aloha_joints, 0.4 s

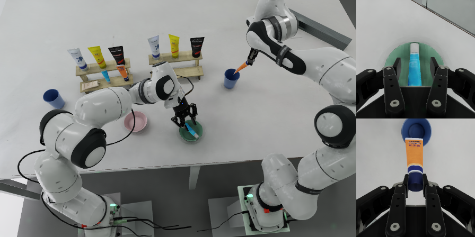R joints 107 -25 -92 -99 -26 98 -37, 578 -381 245, -2 -2 -100, 84 -54 -1, 25. L joints -33 16 -12 -111 -37 112 121, 333 -71 84, -51 -36 -78, -58 81 1, 48. Camera -150 1 1143, 45 -1 -89, -7 -100 -2
[-0.582, 0.277, -0.215, -1.936, -0.640, 1.962, 2.105, 0.55, 1.867, -0.428, -1.601, -1.721, -0.456, 1.705, -0.652, 0.28]

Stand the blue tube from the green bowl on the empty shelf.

[-0.592, 0.335, -0.227, -1.973, -0.656, 2.058, 2.148, 0.55, 1.868, -0.428, -1.601, -1.719, -0.457, 1.705, -0.652, 0.00]
